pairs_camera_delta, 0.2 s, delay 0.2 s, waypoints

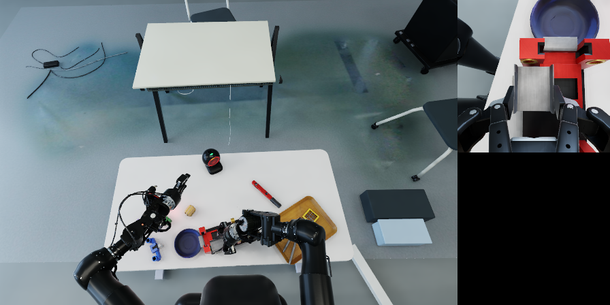R -43 414 1154, -47 56 68, -31 -83 47, 52. L -191 126 1140, 32 -45 84, 35 -77 -54, 63. Camera 1292, -2 -49 -87

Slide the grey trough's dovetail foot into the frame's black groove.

R: position x=-5 y=-13 z=+7 rotation rx=-0.2 ry=+0.3 rz=+0.7 grip=-5 | L: position x=+0 y=+1 z=+0 grip=+1
